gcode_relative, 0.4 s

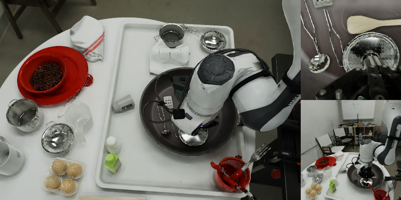R 457 15 38, -1 0 -100, -99 -12 1, 3. Camera 557 303 785, 6 -45 -89, -99 -13 -1

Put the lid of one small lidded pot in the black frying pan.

G91 G1 X-0.2 Y0.2 Z-0.7 A-0.1 B0.0 C-0.2 S0.1
